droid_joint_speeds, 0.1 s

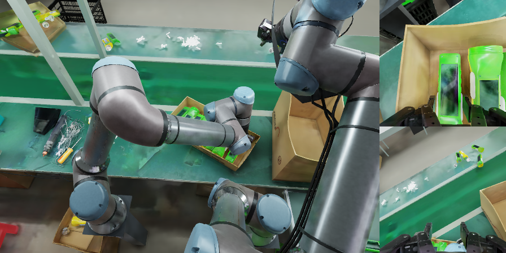R joints 69 -125 99 -103 -77 -165, 397 -249 553, 65 1 -76, -38 -87 -33, 49. L joints 24 -61 97 -128 -100 -34, 340 -241 57, -13 -11 -99, 51 84 -16, 47. Camera -176 -35 936, 57 3 -82, 7 -100 1

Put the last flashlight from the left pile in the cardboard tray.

[0.00, 0.00, 0.00, 0.00, 0.00, 0.00, 0.44, 0.00, -0.08, -0.06, 0.13, 0.00, 0.00, 0.47]
